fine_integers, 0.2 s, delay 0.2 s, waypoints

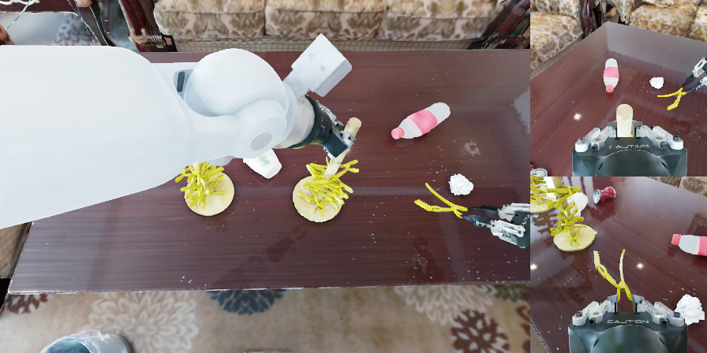R 503 -466 116, 50 49 -72, 71 -71 0, 23. L 588 -157 298, 36 -62 -70, -87 -50 -1, 21. Camera 302 0 707, 45 -1 -89, -1 -100 1
50254,-46573,11624,-24684,-10202,-10063,2341,58759,-15686,29804,22358,-13026,9450,2144

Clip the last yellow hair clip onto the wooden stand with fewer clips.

51384,-35526,18009,-24464,-10383,-10135,1208,58619,-15618,29605,22425,-12985,9316,908
